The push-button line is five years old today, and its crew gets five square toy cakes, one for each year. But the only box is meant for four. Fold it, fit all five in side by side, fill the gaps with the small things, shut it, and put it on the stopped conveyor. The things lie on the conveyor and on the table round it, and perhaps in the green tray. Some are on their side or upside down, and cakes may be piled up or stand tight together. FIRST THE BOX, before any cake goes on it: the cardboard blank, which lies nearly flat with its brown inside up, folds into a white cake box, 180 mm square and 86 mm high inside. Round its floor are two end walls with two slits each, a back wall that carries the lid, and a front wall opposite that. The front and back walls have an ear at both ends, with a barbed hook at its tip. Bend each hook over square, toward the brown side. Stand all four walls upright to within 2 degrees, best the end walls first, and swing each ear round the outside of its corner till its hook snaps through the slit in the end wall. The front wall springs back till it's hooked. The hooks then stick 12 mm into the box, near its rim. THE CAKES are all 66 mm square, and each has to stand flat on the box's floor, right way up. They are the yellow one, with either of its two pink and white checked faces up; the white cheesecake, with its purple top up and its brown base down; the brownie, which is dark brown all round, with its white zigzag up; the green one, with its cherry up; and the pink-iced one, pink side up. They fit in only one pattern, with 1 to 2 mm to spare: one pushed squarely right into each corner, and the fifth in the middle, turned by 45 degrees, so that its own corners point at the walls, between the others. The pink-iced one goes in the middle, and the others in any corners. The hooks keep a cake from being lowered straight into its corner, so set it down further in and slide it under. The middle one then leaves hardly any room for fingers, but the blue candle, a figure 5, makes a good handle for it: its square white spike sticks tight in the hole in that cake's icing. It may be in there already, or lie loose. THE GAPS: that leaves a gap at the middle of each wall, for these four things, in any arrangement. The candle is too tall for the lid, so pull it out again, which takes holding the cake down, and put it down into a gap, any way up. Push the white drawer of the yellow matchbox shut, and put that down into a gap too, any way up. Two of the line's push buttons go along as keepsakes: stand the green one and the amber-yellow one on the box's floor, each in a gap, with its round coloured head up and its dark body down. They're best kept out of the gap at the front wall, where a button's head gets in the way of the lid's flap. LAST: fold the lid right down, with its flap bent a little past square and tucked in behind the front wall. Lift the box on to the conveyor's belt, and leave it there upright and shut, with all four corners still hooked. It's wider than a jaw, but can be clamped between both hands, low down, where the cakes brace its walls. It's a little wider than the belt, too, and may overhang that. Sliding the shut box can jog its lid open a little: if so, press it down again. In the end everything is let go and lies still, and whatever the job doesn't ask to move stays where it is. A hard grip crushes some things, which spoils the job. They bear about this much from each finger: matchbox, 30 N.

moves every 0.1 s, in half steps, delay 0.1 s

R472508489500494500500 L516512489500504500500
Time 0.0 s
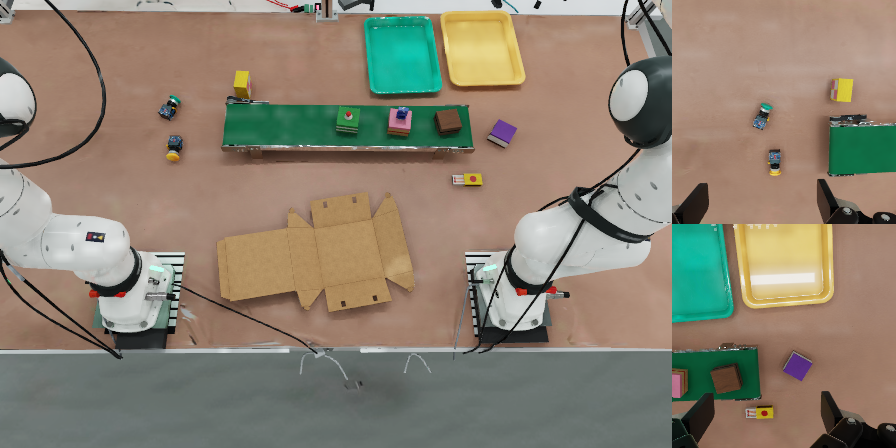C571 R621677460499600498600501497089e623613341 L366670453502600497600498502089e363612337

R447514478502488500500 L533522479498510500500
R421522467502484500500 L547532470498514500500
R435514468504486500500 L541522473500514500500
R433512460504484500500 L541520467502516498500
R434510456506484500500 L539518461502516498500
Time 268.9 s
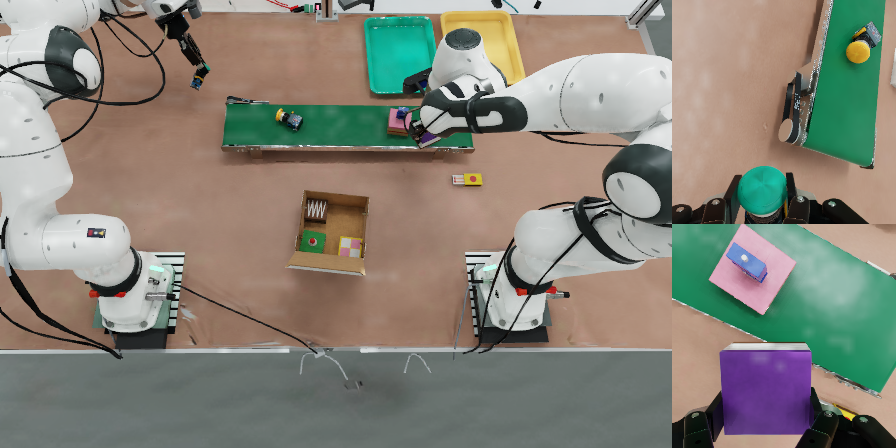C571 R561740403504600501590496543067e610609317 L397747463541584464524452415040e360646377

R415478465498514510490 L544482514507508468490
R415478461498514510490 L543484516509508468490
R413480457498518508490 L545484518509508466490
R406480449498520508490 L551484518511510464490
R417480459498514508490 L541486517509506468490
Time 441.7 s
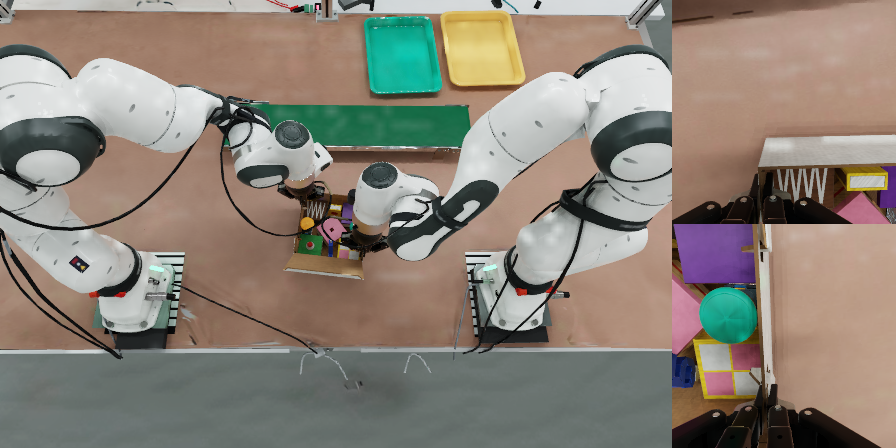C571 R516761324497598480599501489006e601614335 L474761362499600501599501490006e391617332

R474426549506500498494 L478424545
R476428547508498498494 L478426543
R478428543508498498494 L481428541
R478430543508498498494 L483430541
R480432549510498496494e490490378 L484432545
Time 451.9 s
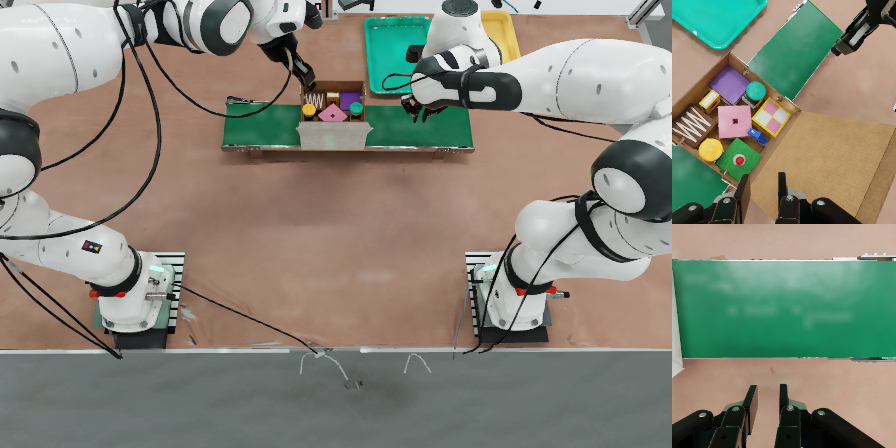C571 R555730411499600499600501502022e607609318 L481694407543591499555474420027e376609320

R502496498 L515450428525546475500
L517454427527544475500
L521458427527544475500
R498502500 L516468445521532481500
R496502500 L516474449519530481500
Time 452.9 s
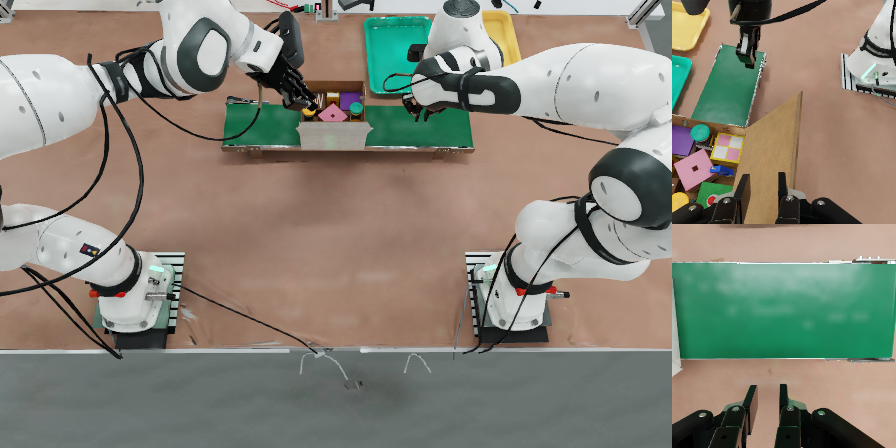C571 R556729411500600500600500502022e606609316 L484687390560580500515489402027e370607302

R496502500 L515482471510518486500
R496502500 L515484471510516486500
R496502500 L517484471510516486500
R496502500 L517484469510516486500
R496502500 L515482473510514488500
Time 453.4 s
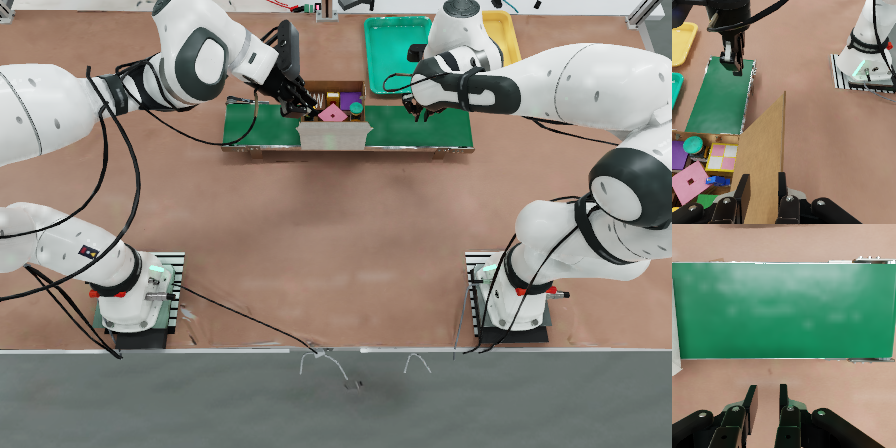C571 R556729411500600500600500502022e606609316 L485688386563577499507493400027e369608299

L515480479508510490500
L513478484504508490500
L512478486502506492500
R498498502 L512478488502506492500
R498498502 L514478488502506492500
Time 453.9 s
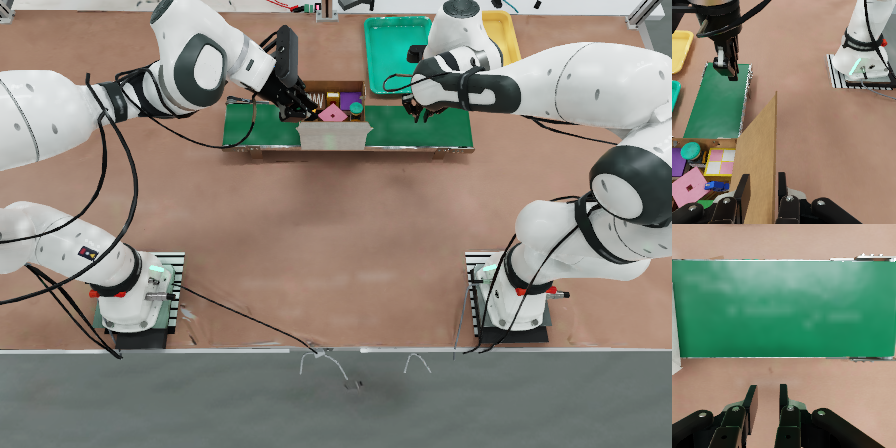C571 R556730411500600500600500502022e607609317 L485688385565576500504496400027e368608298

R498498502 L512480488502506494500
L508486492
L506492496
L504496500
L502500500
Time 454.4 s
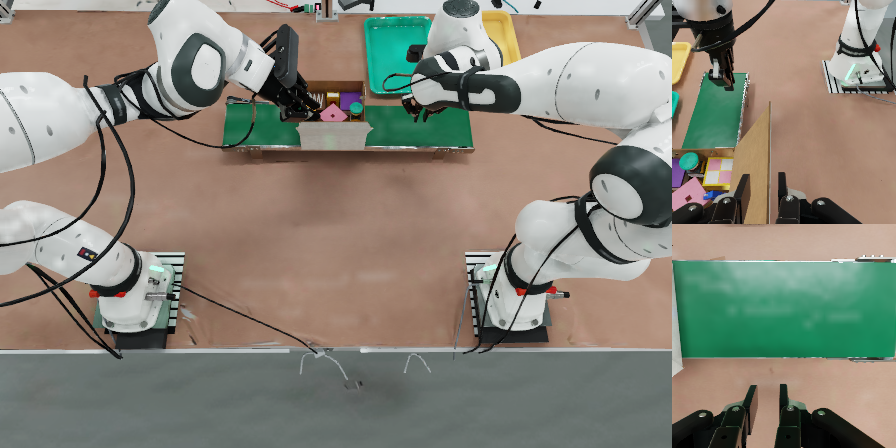C571 R555729411500600500600500502022e607609317 L486686384567575500502498400027e367608297

hold
L502514500
L502528498502500500500
L502530498
L502538500506500500500
L504540504508498500500
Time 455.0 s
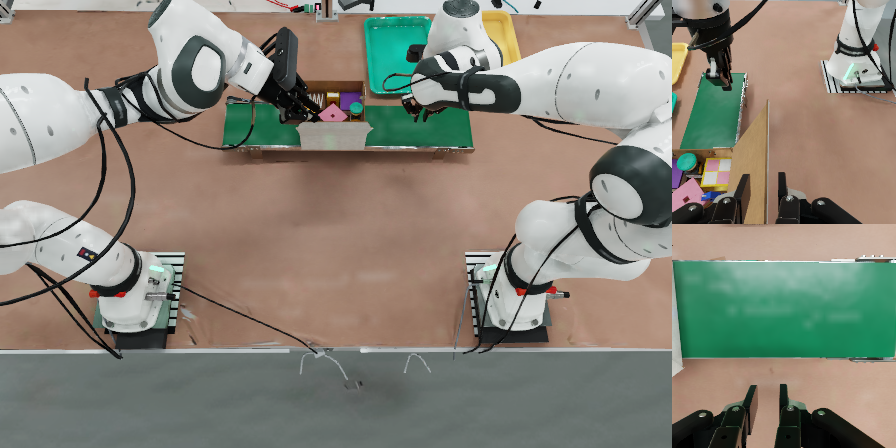C571 R555729411500600500600500502022e607609317 L486688383567574499501498400027e367608297

L504540504508498500500
L506534504
L508532504
L508532506
L510534506504498502500
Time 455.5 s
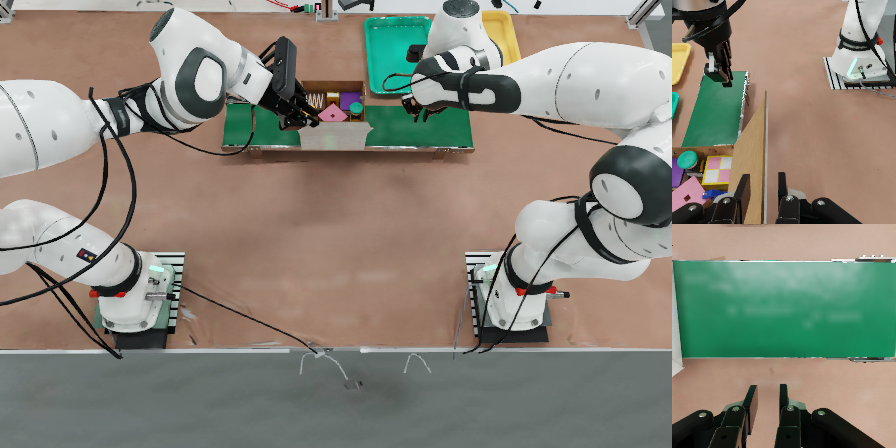C571 R555729411500600500600500502022e607609317 L486691383568574501501501400027e367608297

L510538506506498502500
L512536506506498502500
L512532504
L512526506
L512520506
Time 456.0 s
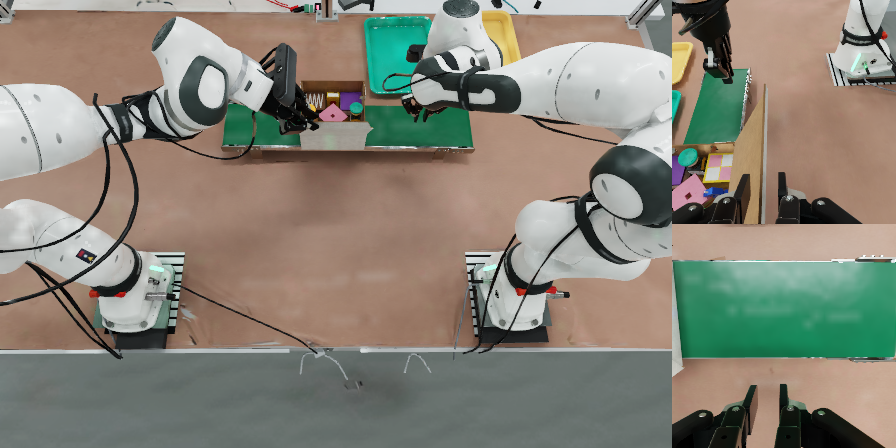C571 R555729411500600500600500502022e607609317 L485694382567574503502503400027e367608297

L512518508
L512518508
L512518508
L510516506
L508512504
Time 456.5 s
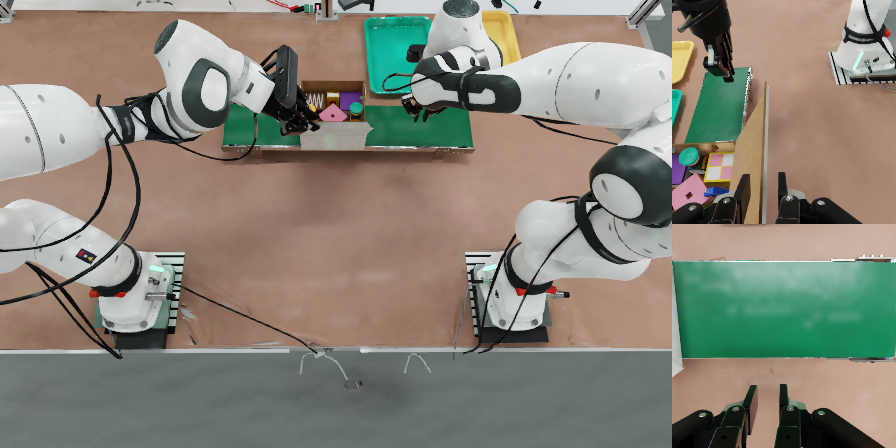C571 R555729411500600500600500502022e607609317 L486696383567574504502504400027e368608298

L506504504
L506496504
L504492502
L504492502
L500496500
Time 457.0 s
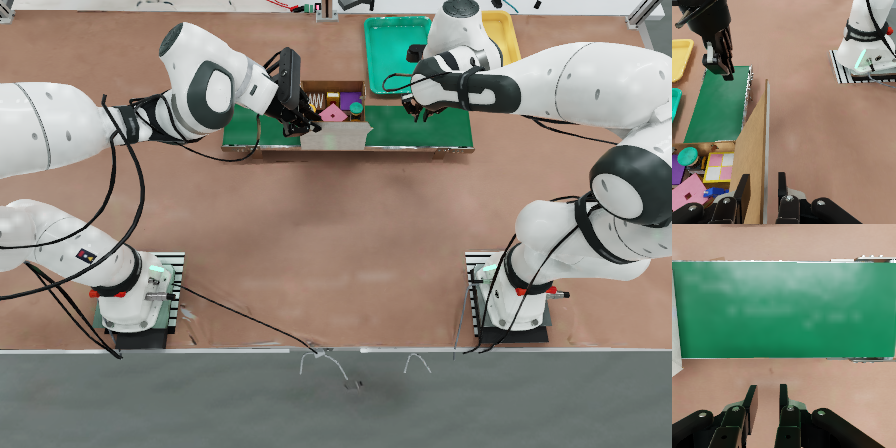C571 R555729411500600500600500502022e607609317 L487696383567574504502504400027e369608300

hold
hold
L498500500498500500473
L498500500498500500473
L498500500498500500474
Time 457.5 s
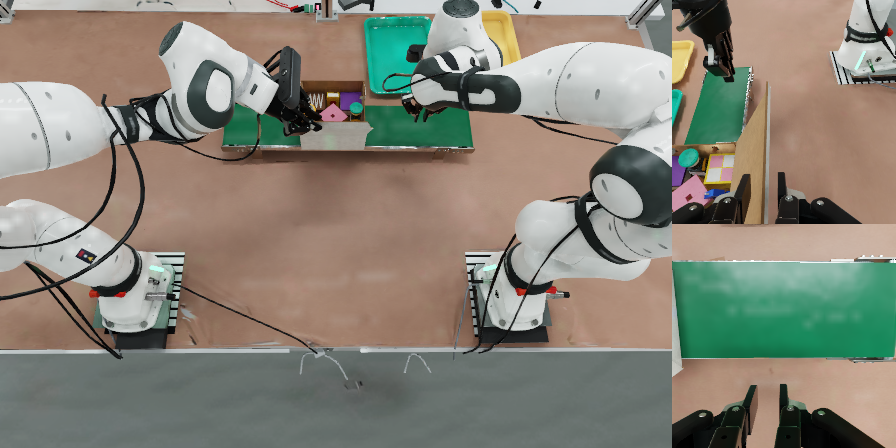C571 R555729411500600500600500502022e607609317 L487696383567574504502504400009e369608300

L498500500500500500491
hold
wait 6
L498502502484502501497
L498502504468502501497
L498500508456500500497
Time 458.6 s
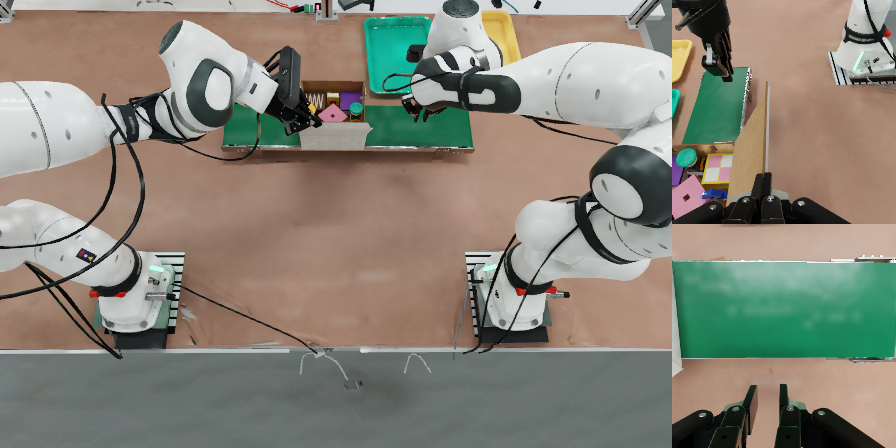C571 R555729411500600500600500502022e607609317 L486696383567574500501499400003e369607302

L502500512450498500497
L506500514446496502497
L508500514446496502496
L508502514446498504496
L508502514446498504496
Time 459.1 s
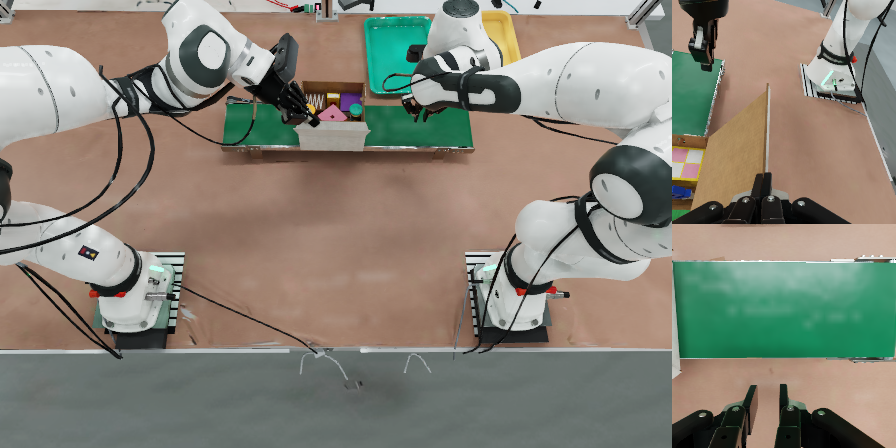C571 R555729411500600500600500502022e607609317 L486696384569569476500467406004e372608312

L508502514448500504496
L506502514448500506496
L506504512448500506497
L506506512446500506497
L506506510446500506496
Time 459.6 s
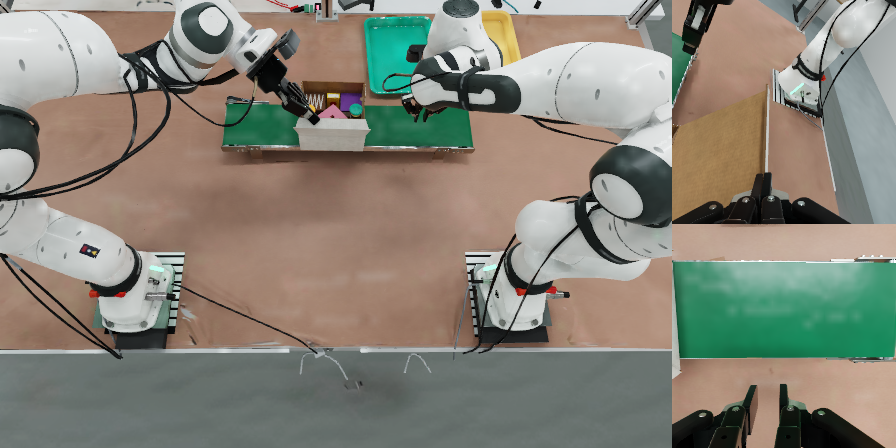C571 R555729411500600500600500502022e607609317 L486697385569557455500438421004e375611326

L508508508444500504497
L508508508444500504497
L508508508444500504496
L508508506444500504497
L508508506444502504497
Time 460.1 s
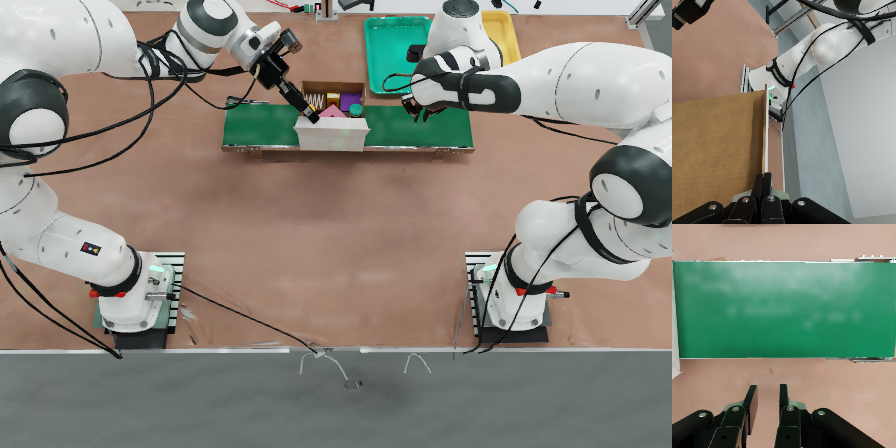C571 R555729411500600500600500502022e607609317 L486698386569539439499416446004e378616341

L508510506444502504496
L508510506444502506497
L508510506444502506496
L508510504444502506496
L508512504444502506497
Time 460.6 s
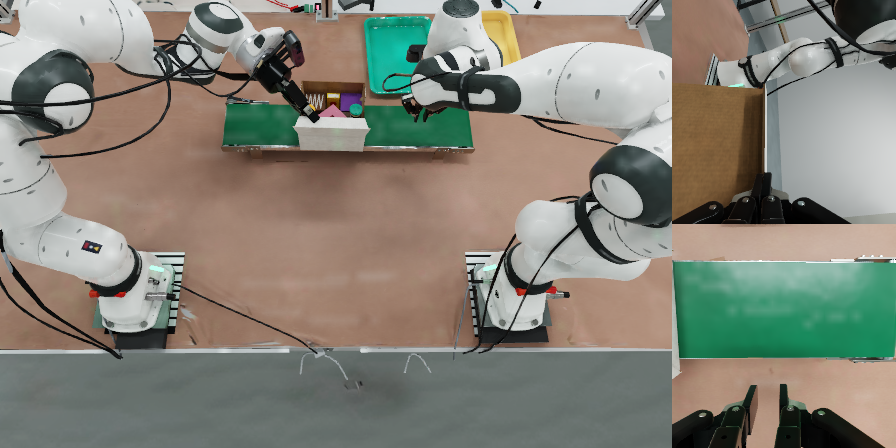C571 R555729411500600500600500502022e607609317 L486698387569516429498403476004e379624353

L508512502444502506497
L508510502460504505496
L508508500474504505496
L508508500486504508496
L508508498492502508496
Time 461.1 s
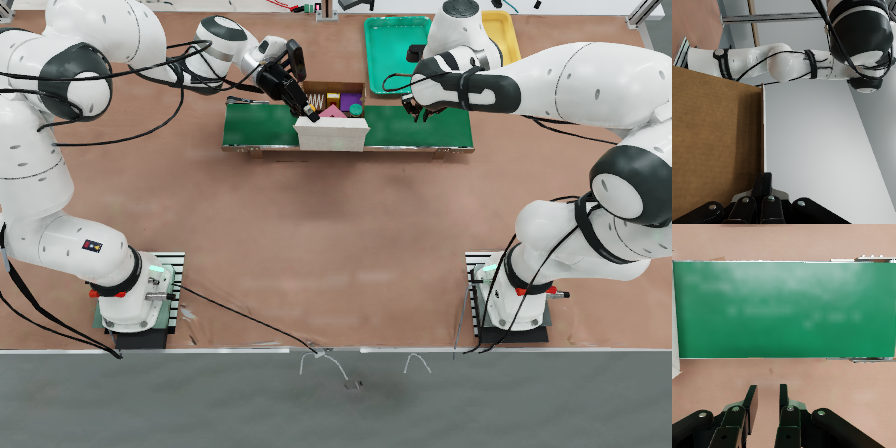C571 R555729411500600500600500502022e607609317 L485699387569499427497400498004e380630361

L508508498494502508531
L508508496494502508531
L508508496496502508531
L506508496498502506518
L504508494500502504505
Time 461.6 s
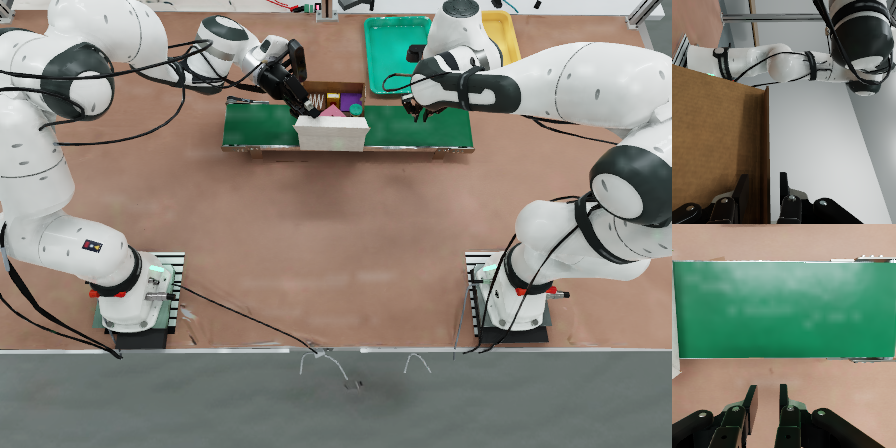C571 R555729411500600500600500502022e607609317 L486699388568499427499400501034e380631362

L502508494
L500508494
L500506494
L498506494
L498506494
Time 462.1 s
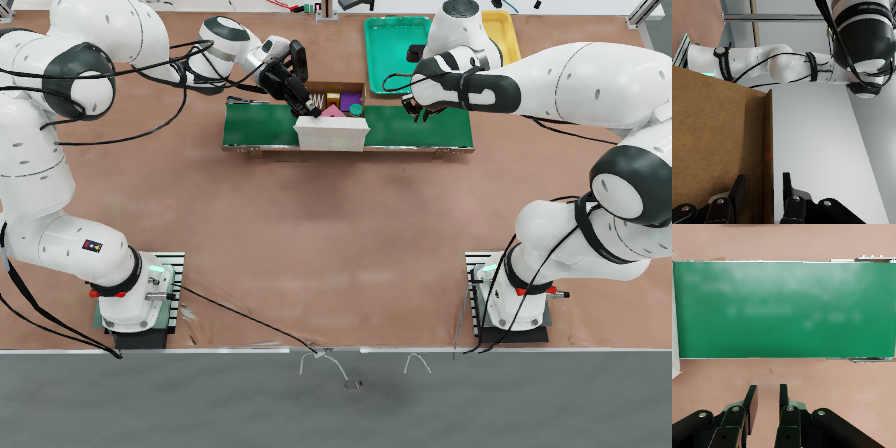C571 R555729411500600500600500502022e607609317 L487699388568499427499400501034e380631362

L496506494
L496506494
L496504510506502502500
L497502524508502502500
L497496534510500500500
L499494532508500500500
L497494532
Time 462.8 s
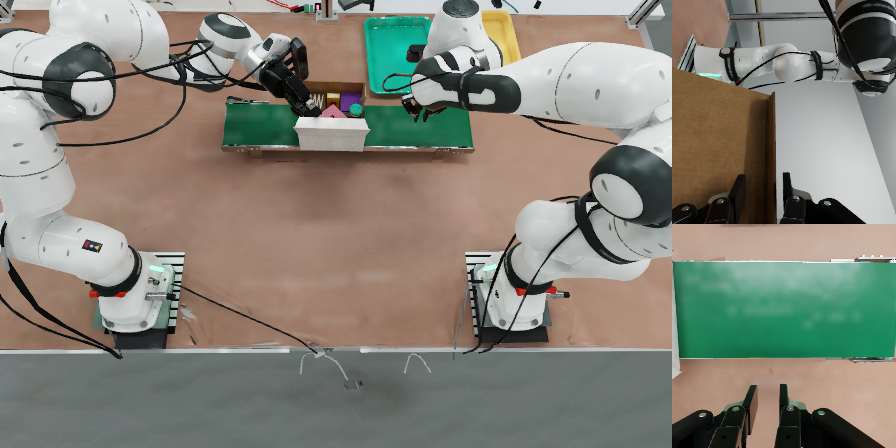C571 R555729411500600500600500502022e607609317 L487699390568503427501400496034e380632362

L497496530504500500500
L497498532504500500500
L497498532504500500500
L497496534504500500500
L497496532506500500500
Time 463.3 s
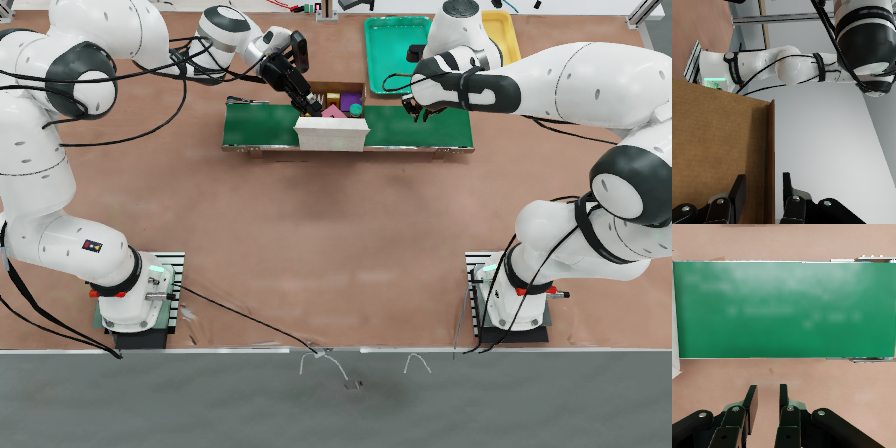C571 R555729411500600500600500502022e607609317 L487699393568505427501400494034e381632363

L497496526
L497498520
L497498516
L496500512
L496500512
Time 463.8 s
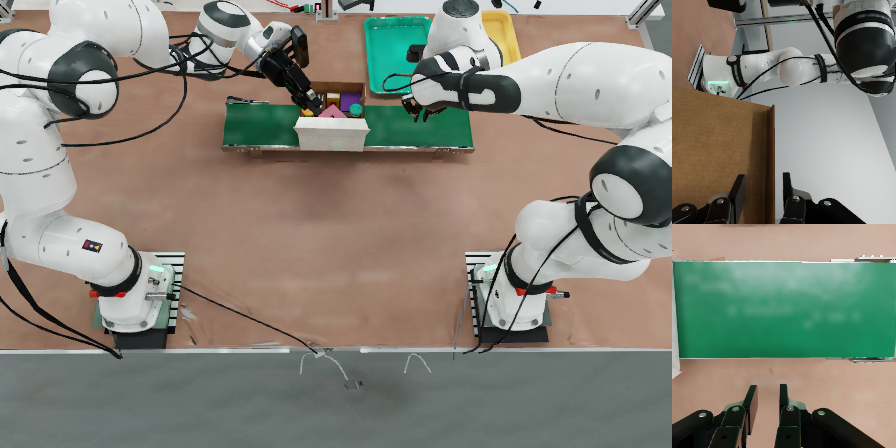C571 R555729411500600500600500502022e607609317 L487699395568507427501400492034e381633364

L496498512
L498498510
L498498506
hold
L498498498
L498496496
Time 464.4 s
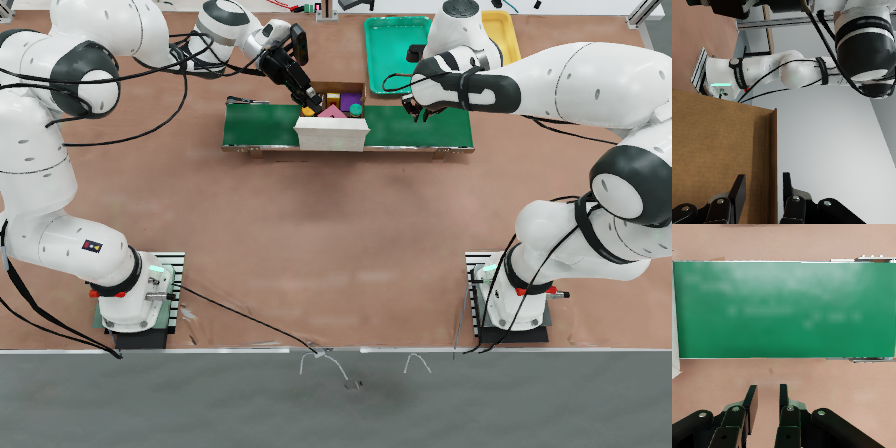C571 R555729411500600500600500502022e607609317 L487699397568507427501400491034e381634364

L496496496
L498496498
hold
hold
hold
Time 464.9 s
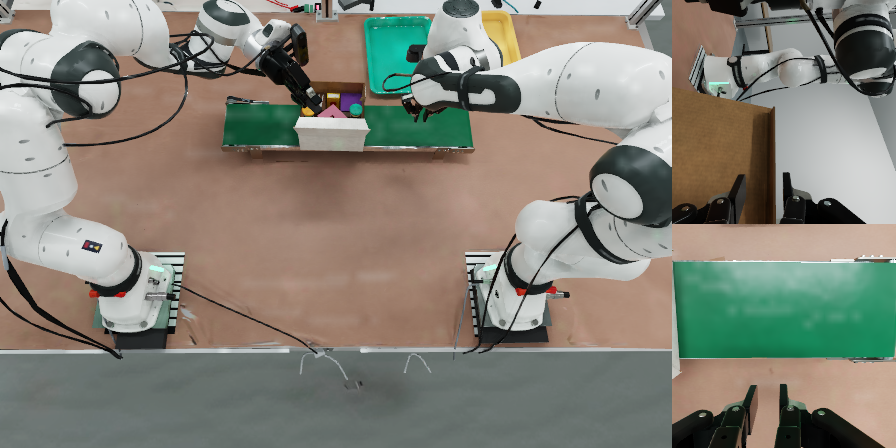C571 R555729411500600500600500502022e607609317 L487699396568507427501400492034e381633363

L502460494504498514500
L504422486509496528500
L507396478515494541506
L505382470520492547506
L505398466524488551510
L503422468524486551505
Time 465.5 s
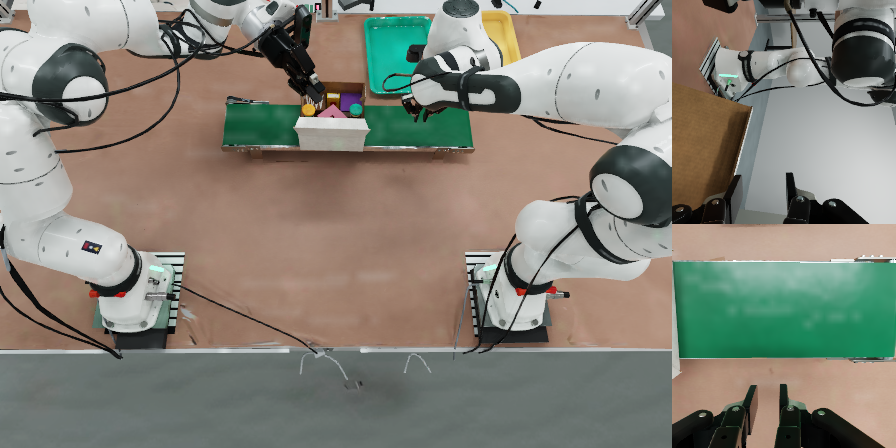C571 R555729411500600500600500502022e607609317 L489682394564525427523403487040e380625355

L503450470522484549509
L503468474520484547505
L503482476520482547509
L503484478520482545500
L505486478522480545508
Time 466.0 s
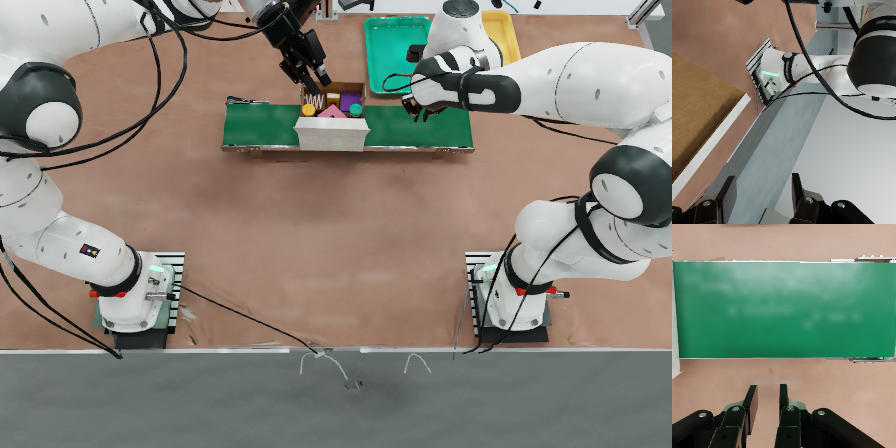C571 R555729411500600500600500502022e607609317 L490674389556553436553418479054e380617341

L505484480523480543500
L505488480525478543506
L505490478525478541500
L507494478525478539500
L507498476525478539500
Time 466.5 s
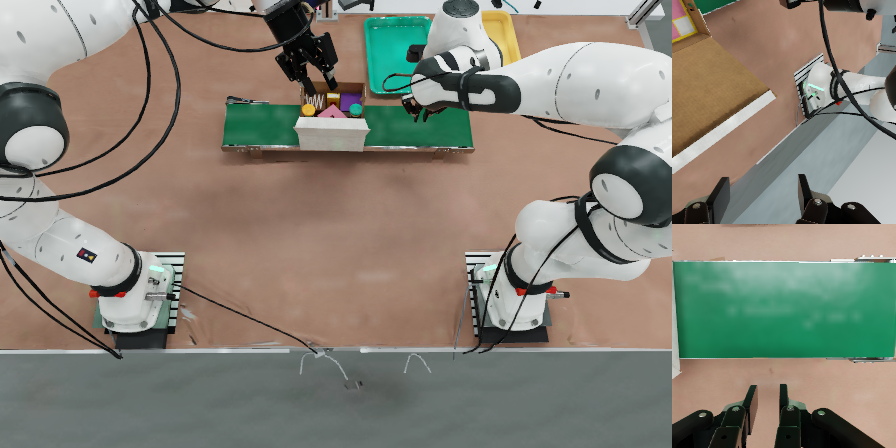C571 R555729411500600500600500502022e607609317 L491672385543575450577440477060e380614333

L507502478527476537500
L509506478527476537500
L509510476527476535500
L509514476529476533500
L509524476529476533500
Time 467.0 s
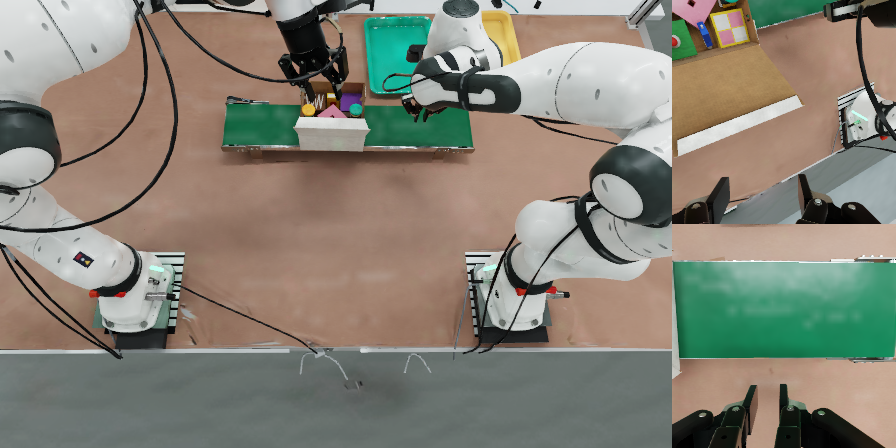C571 R555729411500600500600500502022e607609317 L493674381526591469593467482060e382612328

L507532476529476531500
L507552474531476531500
L509568476531476529500
L509582476527478525500
L509584478521482521500
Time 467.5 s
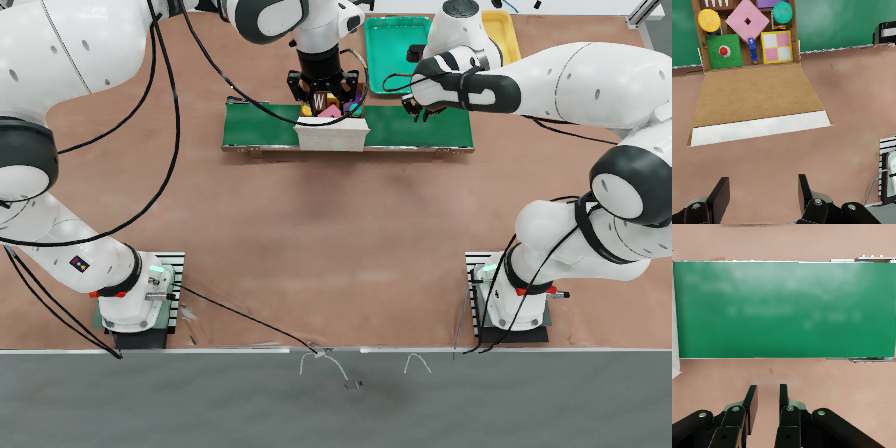C571 R555729411500600500600500502022e607609317 L494682377508599490599491494060e385613325

L509578484518486515500
L506566490516490513500
L506546492512494506500
L506538492508498502500
L504532494
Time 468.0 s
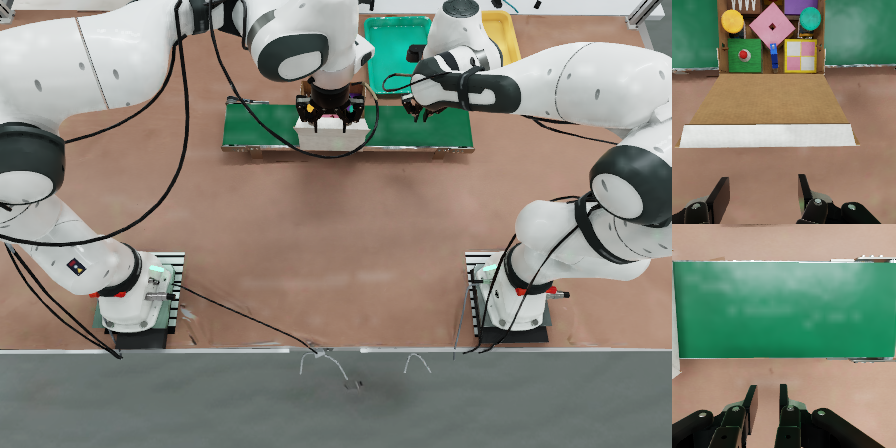C571 R555729411500600500600500502022e607609317 L495693376499600498600501501060e387613325

L502530494
L502532494
L502532494
L502532494
L504530494
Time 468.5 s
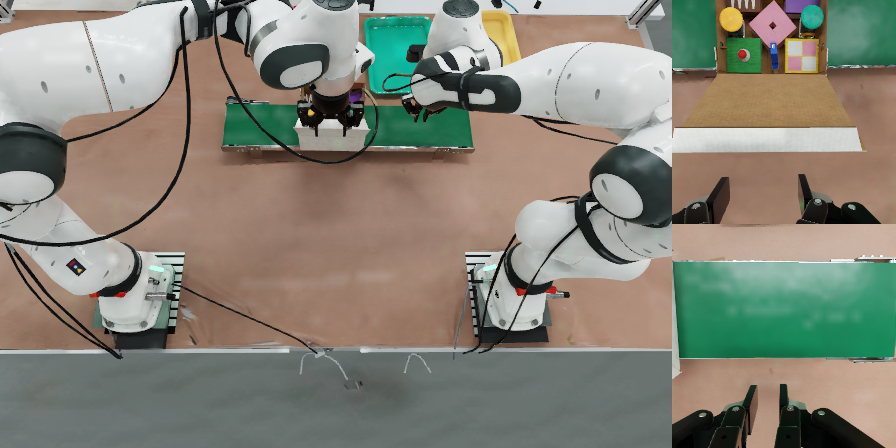C571 R555729411500600500600500502022e607609317 L495696376499600499600501501060e388614325

L504524494
L504518494
L504514494
L502512494
L502510494
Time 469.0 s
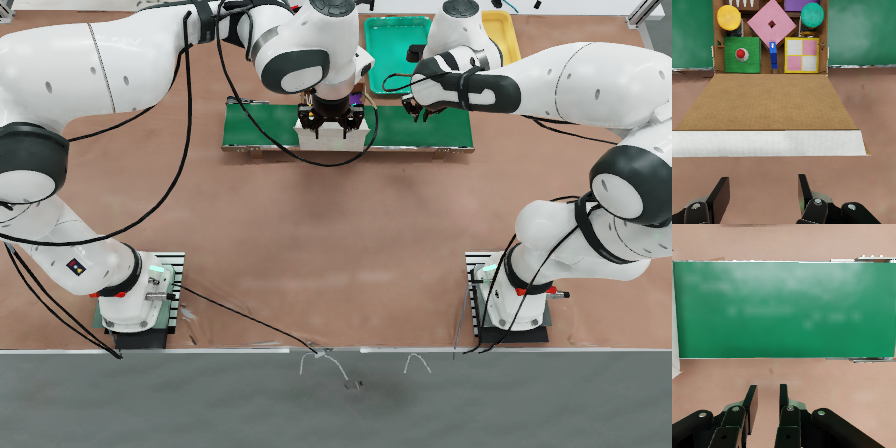C571 R555729411500600500600500502022e607609317 L495699376500600499600500501060e388614326

L500506496
hold
L496498502
L496496502
L496496502
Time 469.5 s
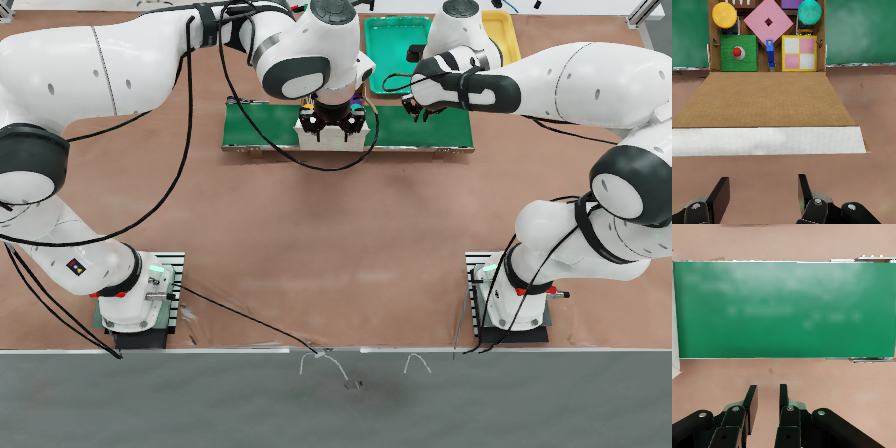C571 R555729411500600500600500502022e607609317 L495700375500600500600500500060e388614325

L496496502
L496496502
L496496500
L496496500
L496496498
L496498498
L496520500
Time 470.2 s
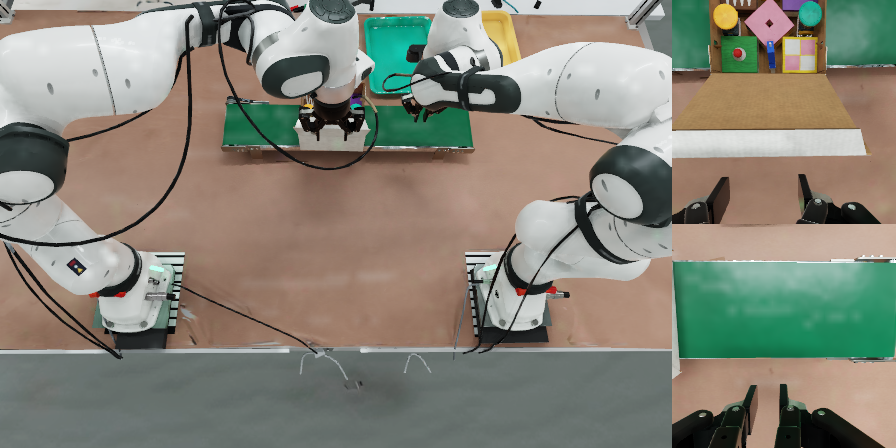C571 R555729411500600500600500502022e607609317 L495700375500600500600500500060e388614326

L496544504
L497544528
L498534552
L503520574
L511514586
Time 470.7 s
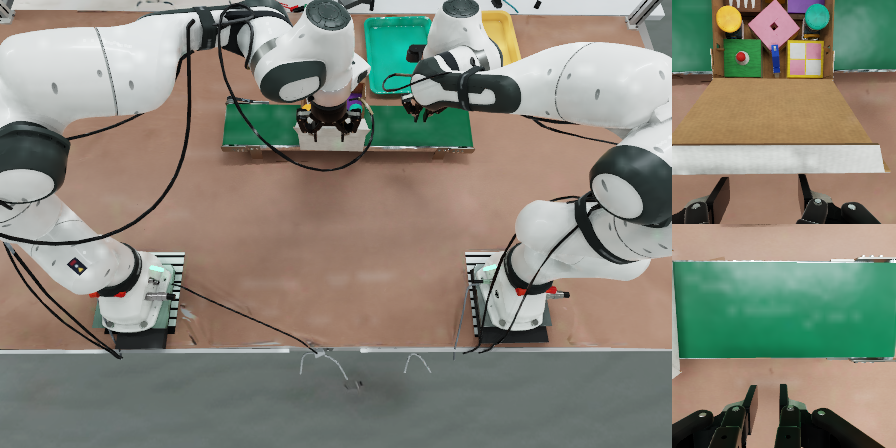C571 R555729411500600500600500502022e607609317 L493704379500600501600500502060e388614327

L517512593
L521514597496504500500
L521516599494504502500
L519516597494506502500
L517516597494506504500
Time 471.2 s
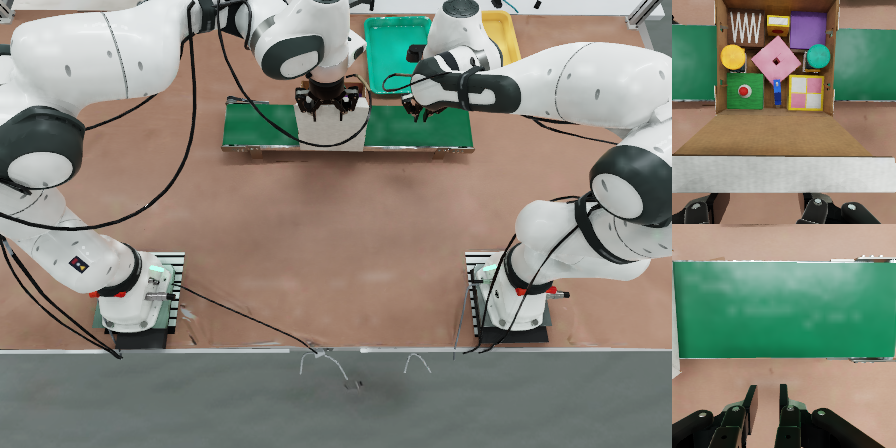C571 R555729411500600500600500502022e607609317 L493704396501600502600499503060e391618334

L517514597494506504500
L515518597494506504500
L515522597496506502500
L515528599496506502500
L515534597496506502500
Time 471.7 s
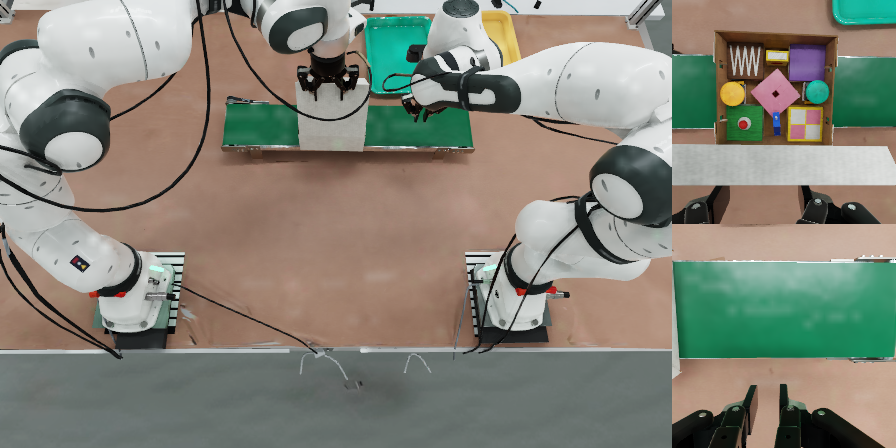C571 R555729411500600500600500502022e607609317 L493705410501600501600499503060e394623342

L515542595496506502500
L513548593496506504500
L513556589496506504500
L513562587496506504500
L513570583498504502500
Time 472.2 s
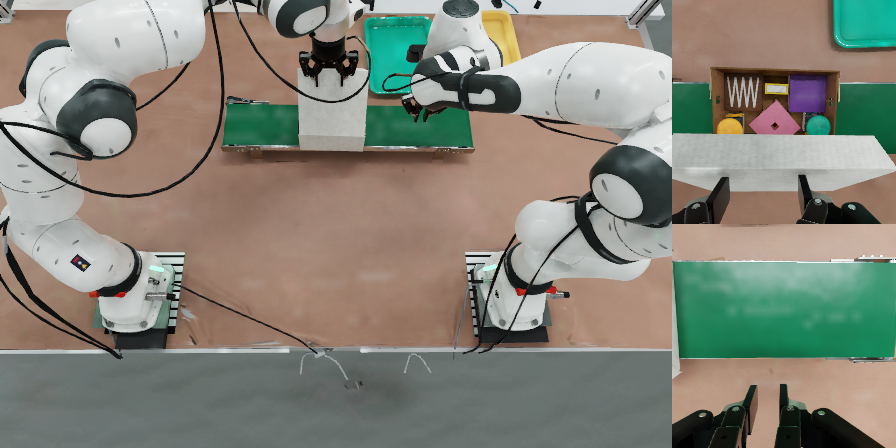C571 R555729411500600500600500502022e607609317 L493711424501600500600499503060e399630350

L511576578
L512560558498506502500
L512562552498506502500
L510560548500506502500
L510560544500506502500
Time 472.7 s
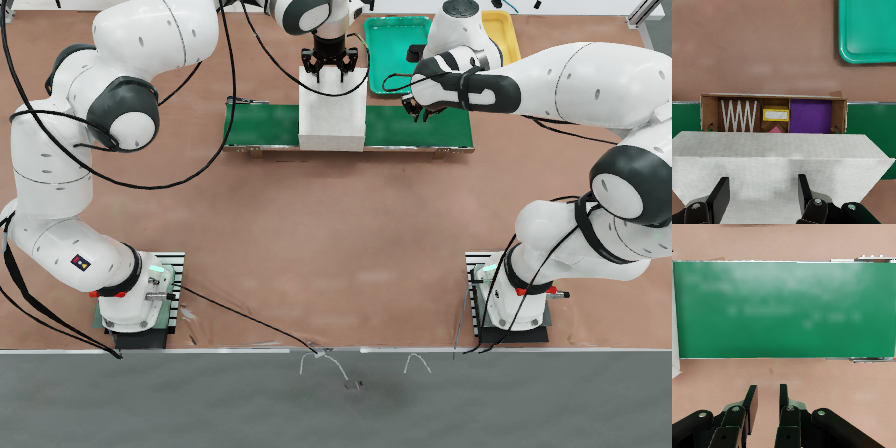C571 R555729411500600500600500502022e607609317 L493719432501600499600499504060e402638356

L511552538500506502500
L511550534500506502500
L511548532500506502500
L511548530500506502500
L509548530502508500500
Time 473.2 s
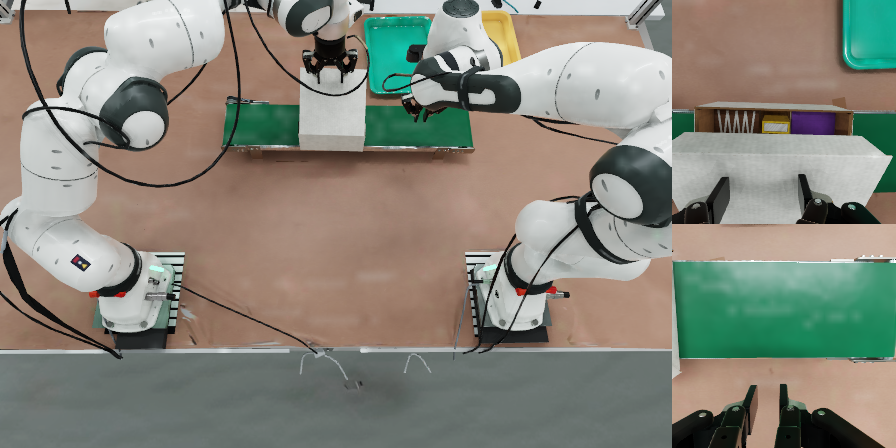C571 R555729411500600500600500502022e607609317 L494723435500600499600500504060e403641358

L509548528502508500500
L509546528502506502500
L507546526500506502500
L507544524500506502500
L507540522500506502500
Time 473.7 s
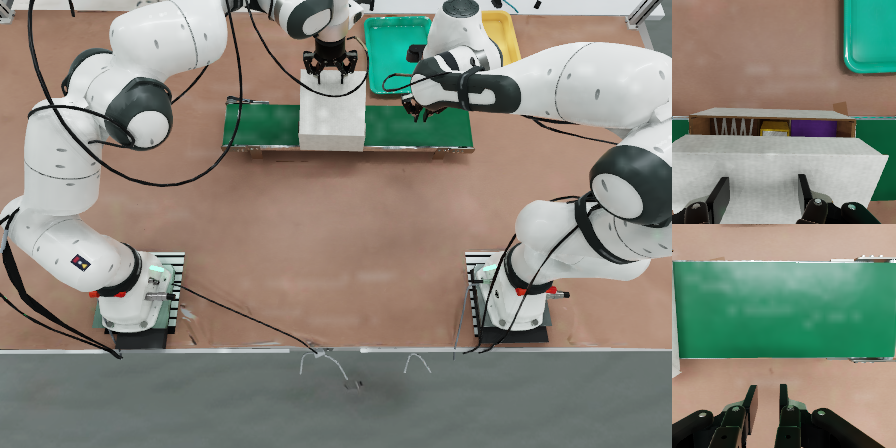C571 R555729411500600500600500502022e607609317 L494726437501600499600499504060e404643359

L507536520500508502500
L507532520502508502500
L507530518502508502500
L507530518500506502500
L510528514
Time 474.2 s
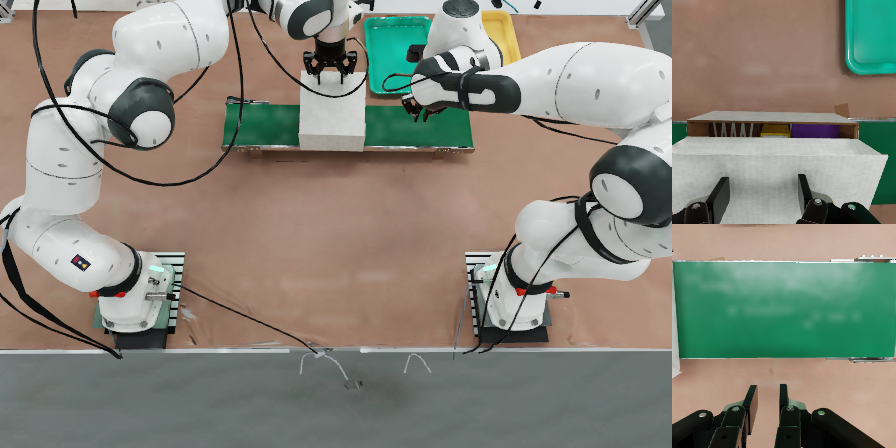C571 R555729411500600500600500502022e607609317 L493728438500600499600500502060e405645360

L510520512
L510510504
L506498498
L502492494
L496490492
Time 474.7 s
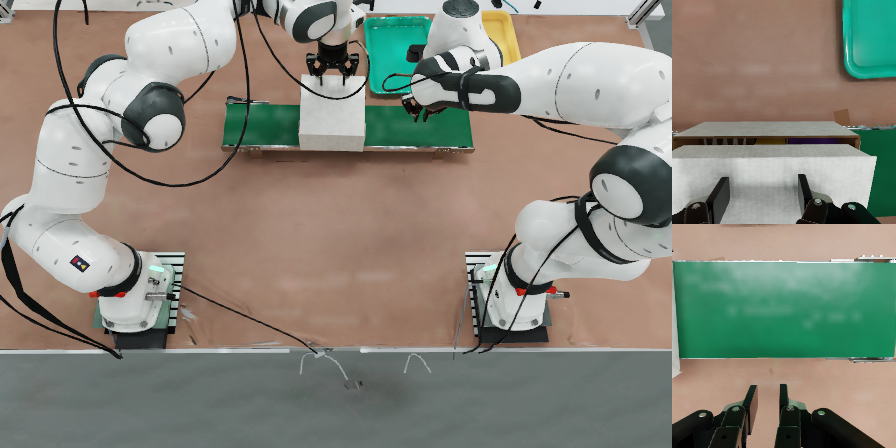C571 R555729411500600500600500502022e607609317 L495732440500600500600500501060e407649362

L494490494
L492492494
L494494494
L494496494
L496496496
